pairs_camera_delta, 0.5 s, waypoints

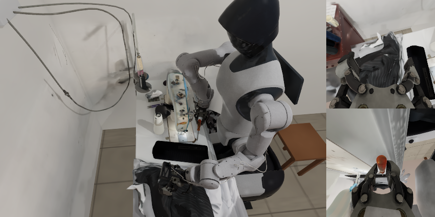R 269 112 1345, -9 88 47, 97 18 -17, 24. L -2 339 875, -79 28 54, 18 -73 65, 121. Camera 1108, -1 -66 -75

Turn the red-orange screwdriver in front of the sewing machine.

R: position x=+1 y=+1 z=+1 rotation rx=+0.0 ry=+0.1 rz=+0.0 grip=+14
